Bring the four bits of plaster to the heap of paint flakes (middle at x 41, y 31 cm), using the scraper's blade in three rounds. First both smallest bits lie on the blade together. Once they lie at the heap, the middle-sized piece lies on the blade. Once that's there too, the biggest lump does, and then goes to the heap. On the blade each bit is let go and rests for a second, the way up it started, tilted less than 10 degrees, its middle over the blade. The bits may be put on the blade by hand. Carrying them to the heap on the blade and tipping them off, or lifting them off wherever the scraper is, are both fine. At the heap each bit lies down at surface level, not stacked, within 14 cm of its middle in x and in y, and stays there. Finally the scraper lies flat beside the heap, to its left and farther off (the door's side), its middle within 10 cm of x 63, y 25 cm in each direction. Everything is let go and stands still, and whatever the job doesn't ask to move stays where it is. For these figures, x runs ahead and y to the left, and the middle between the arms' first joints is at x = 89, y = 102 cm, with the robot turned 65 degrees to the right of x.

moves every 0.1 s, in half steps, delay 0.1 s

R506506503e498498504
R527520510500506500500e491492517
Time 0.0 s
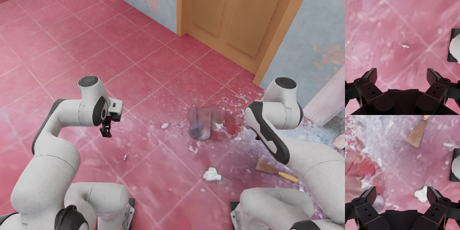C557 R597720371500600498500498400085e594634254 L426722374499600498497498400085e425635257

R559542519500512500500e481486536
R601572523500518500500e471476563
R640604519498524501500e468470590
R671632505497528502500e475466613
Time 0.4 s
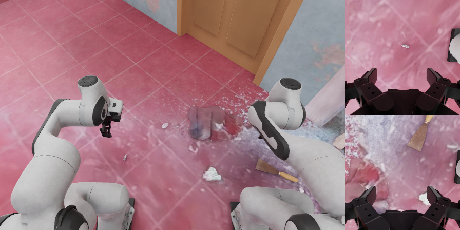C557 R605724374500600500493500400085e592633258 L426722374499600498497498400085e425635257

R695652482497532502500e491466632
R706666453497536502500e513470643
R708674420497538502500e538476647
R641628433497526502500e538486607
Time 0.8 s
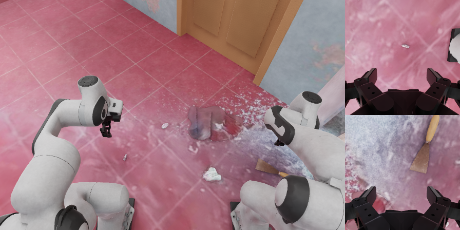C557 R639747370500600500473500404085e591628276 L426722374499600498497498400085e425635257

R632628413497526502500e555492600
R625628392498528501500e572500593
R628640357500532500500e592506588
R618648328498534501500e609512578
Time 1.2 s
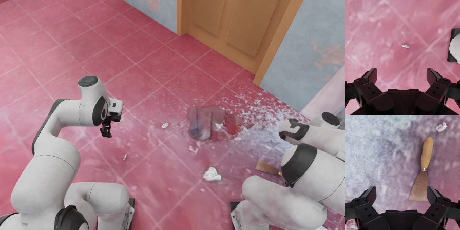C557 R660764355500600501457500410085e599627290 L426722374499600498497498400085e425635257

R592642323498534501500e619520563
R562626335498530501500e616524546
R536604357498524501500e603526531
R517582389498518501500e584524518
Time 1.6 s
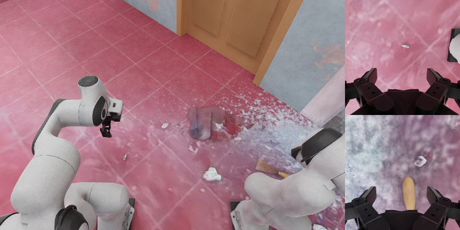C557 R673783329500600500442500419085e613629297 L426722374499600498497498400085e425635257

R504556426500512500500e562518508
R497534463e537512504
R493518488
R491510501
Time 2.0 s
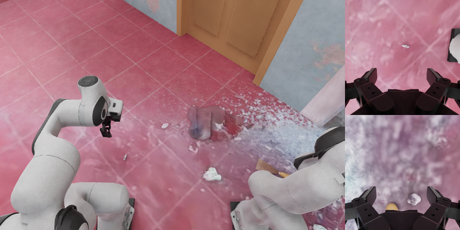C557 R675789320500600500437500422085e621631298 L426722374499600498497498400085e425635257

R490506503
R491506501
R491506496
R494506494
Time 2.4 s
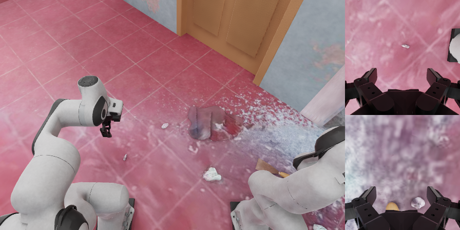C557 R675789321500600500438500422085e621631298 L426722374499600498497498400085e425635257

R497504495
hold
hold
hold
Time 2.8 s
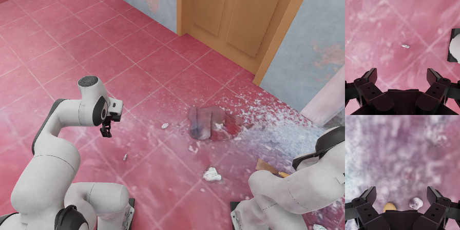C557 R674790320500600500438500422085e622632298 L426722374499600498497498400085e425635257

hold
R488500503498502501500
R476500502498504501500
R465498504498518501500
R457496506498532501500
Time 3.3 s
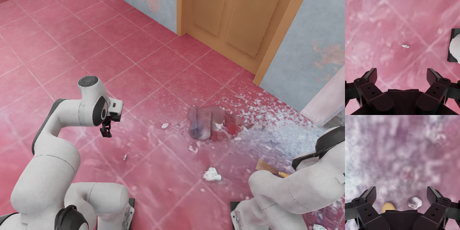C557 R672790320499600500436499423085e621632299 L426722374499600498497498400085e425635257

R457492509497540502491
R457488509497544502491
R469486506498534501494
R470484504498530501490
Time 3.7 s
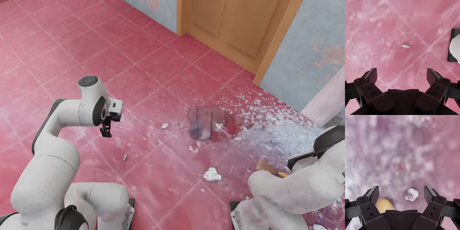C557 R667791321497600499423497437076e620631299 L426722374499600498497498400085e425635257

R472484500498530501490
R470486501498530501493
R476486502498524501500
R477486504498524501490
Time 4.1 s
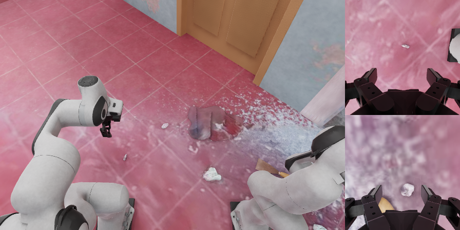C557 R664791321496600499415497447066e619631299 L426722374499600498497498400085e425635257

R477486504498524501490
R474486503498526501493
R474486503498524501500
R480486505498516501500
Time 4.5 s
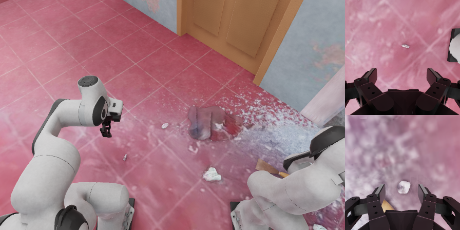C557 R662791321496600499410496456056e618630298 L426722374499600498497498400085e425635257

R484486505498510501500
R490486506498506501500
R491488505
R491488505
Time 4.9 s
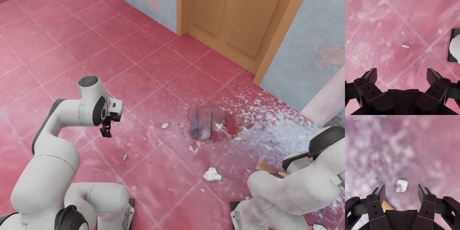C557 R661791321496600499409496458056e617630298 L426722374499600498497498400085e425635257

R490488503
R490488503
R493490500
R496494498
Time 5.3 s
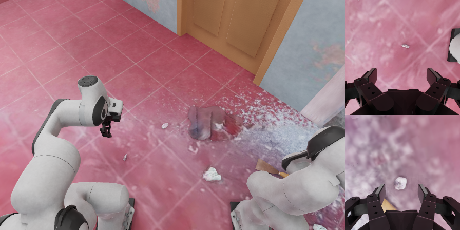C557 R660789322496600499409496460056e615630298 L426722374499600498497498400085e425635257

R500498496
hold
hold
hold
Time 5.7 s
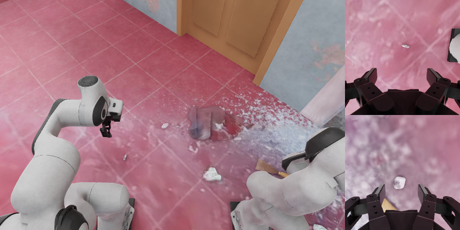C557 R660789321496600498408495460056e614629297 L426722374499600498497498400085e425635257

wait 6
R504518500500514500500
R507532500501528497500
R512536500501540497500
R514538501501546495500
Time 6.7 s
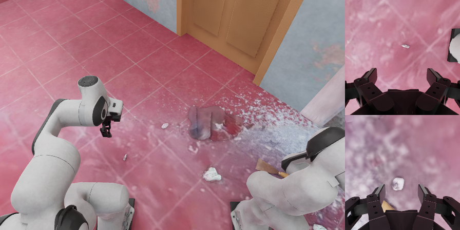C557 R659790321495600498406495467056e615630298 L426722374499600498497498400085e425635257

R515530503501534495500
R515524505501522495500
R516514507502512496500
R516508507502508496500
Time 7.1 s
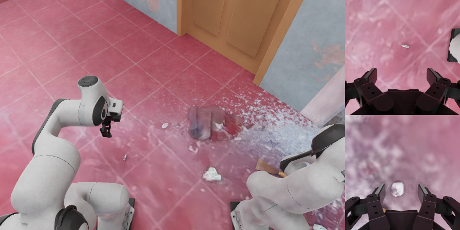C557 R659794320496600499402495481056e621632301 L426722374499600498497498400085e425635257

R517506509502504496460
R516504507502504496460
R510504506501502497460
R506504503501500497460
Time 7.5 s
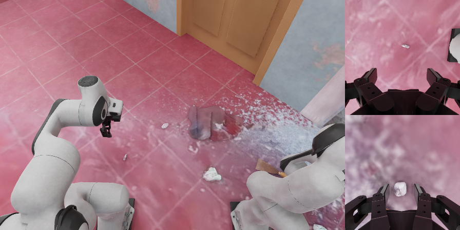C557 R661794321497600499401497484033e622632301 L426722374499600498497498400085e425635257

R503502501500500500468
R500502500500500500477
R499502498500500500477
R497502499500498500477
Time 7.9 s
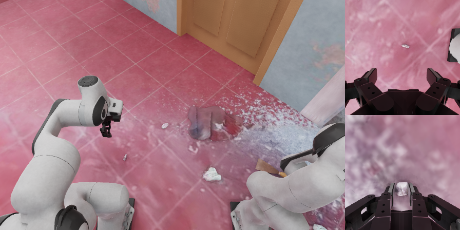C557 R661794321498600500401498484023e622632302 L426722374499600498497498400085e425635257

hold
hold
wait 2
R497490499 L501518497500496500500
R497480499 L501536495500490500500
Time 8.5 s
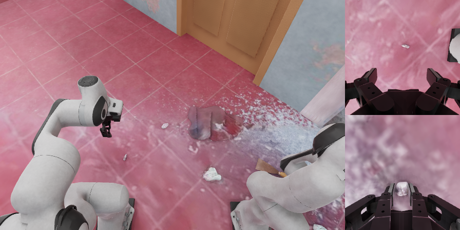C557 R662795321498600500401498484023e622632302 L426722374499600498497498400085e425635257

R495462503498488501490 L502564492500476500500
R493446508498476501490 L503586489500462500500
R488436519500468500490 L504600486500454500495
R484430528500466500490 L504604486500450500495
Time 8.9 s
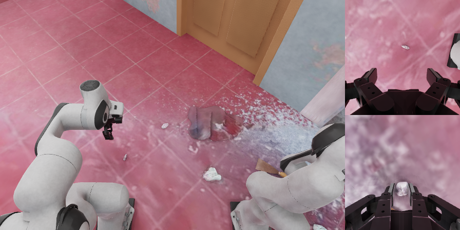C557 R661793322497600499403497477023e620631301 L426729373499600498508498400084e426634258

R475438533500464500490 L504604486501448502489
R467446535500462500490 L504602486501446502493
R459456537500462500490 L504602486500446500488
R456464537500462500490 L504600486502446499493
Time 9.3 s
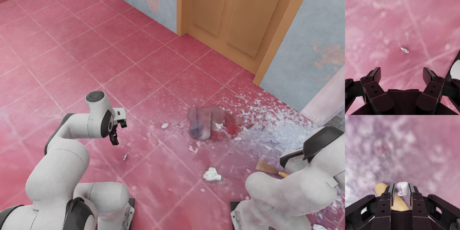C557 R659787329498600499409498458023e612629298 L427744371499600498536498407070e429633263

R455470538500462500490 L504602486502446499487
R455474538498462501490 L503602485500446500492
R454476536498462501490 L503602485500446500488
R454478536498462501490 L503602485500448500493
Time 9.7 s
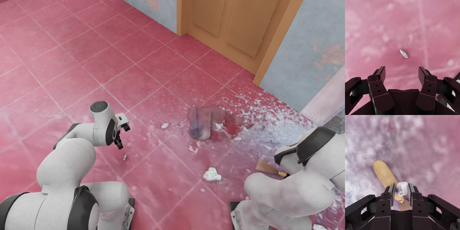C557 R653785336498600499419498441023e608628298 L427757369499600499560499420055e431630270

R454480533498464501490 L504602486500448500491
R454482533498464501490 L504602486498446501495
R455484530498464501490 L502604487498446501500
R457486529498466501490 L503602489498448501500
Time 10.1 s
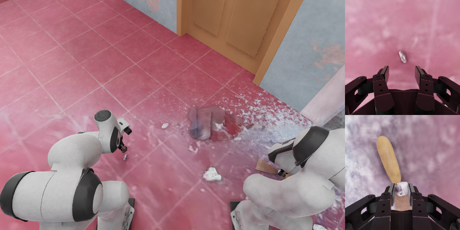C557 R647785343498600498432498426023e607628300 L427770368499600499578500438046e432628283

R467486519498474501490 L504580491497462499500
R471490514498478501490 L505572493499466498500
R475492509500480500490 L504562495499468498500
R477494508500482500490 L502558496499470498500
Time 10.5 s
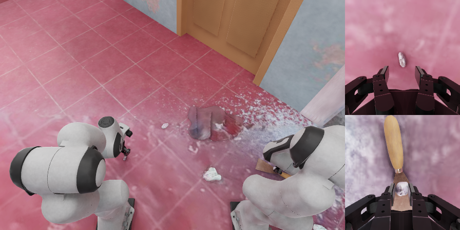C557 R642785347498600498443498418023e606628301 L427780367499600499589500454046e431627297

R477496508500484500490 L504552495499474498500
R484496505500490500490 L502540496499482498500
R489498502500492500490 L503534498499488498500
R494500501500492500490 L503530501500492500500
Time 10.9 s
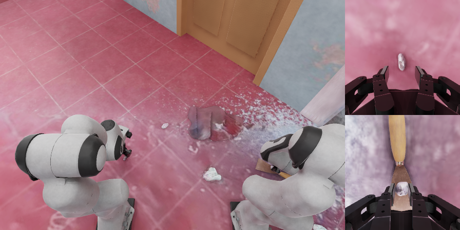C557 R639786348498600497449497414023e606628302 L427786366500600498593500463046e429628305

R495502503500492500490 L504530502500494500500
R496502505502492499490 L504530502500494500500
R496502505502492499490 L504530502499494498500
R497502506501492497490 L505530504499494498500
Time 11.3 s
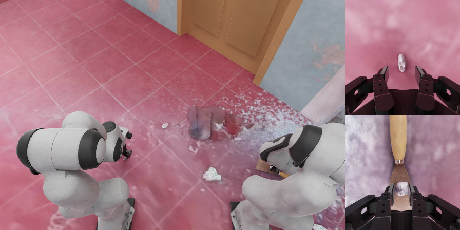C557 R638787348498600497452496412023e606629303 L427788366499600499594500466046e428629310

R499500505 L505524504
R500496504 L505520504
R502494503 L502514503
R504492502 L502512503
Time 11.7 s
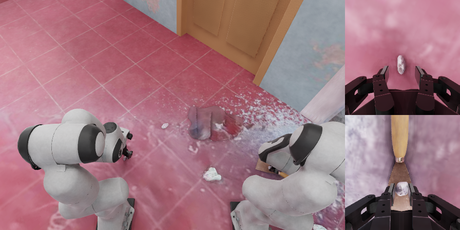C557 R638788348498600497454496411023e607629304 L427790366499600498594500467046e426629313

R505492504 L499510503
R506492503 L499508503
R505492501 L499508503
R505492501 L501506502
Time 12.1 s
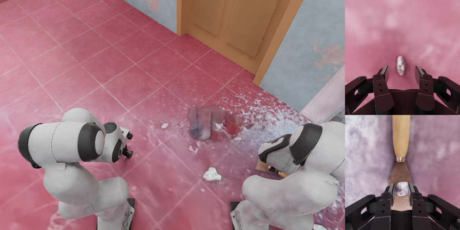C557 R638788349498600497455497411023e607629304 L427791366500600498595500467046e426630314

R506492499 L501504502
R505492497
R504494495
R501496495
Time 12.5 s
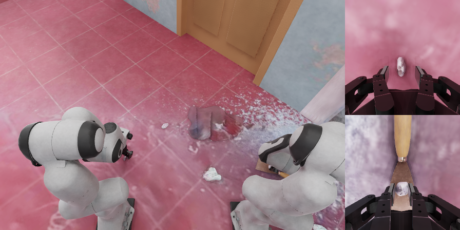C557 R638787349499600498455498411023e607629304 L428792366500600498595499468046e425630316

R499498494
R499500494
R496500493
R496500493
R496500493
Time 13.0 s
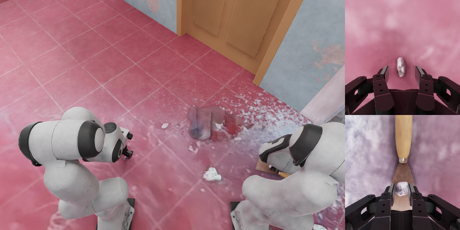C557 R638787349499600498454498411023e607629303 L428792366500600498595499468046e425630316

R497500495
hold
hold
hold
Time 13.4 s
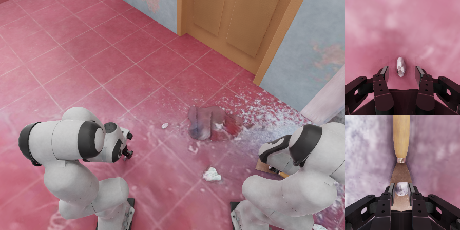C557 R638787349499600498454497411023e607629303 L428792366500600498595499468046e425630316

hold
hold
R501512502 L500508500
R499526503 L500520500
R499532503 L500524500
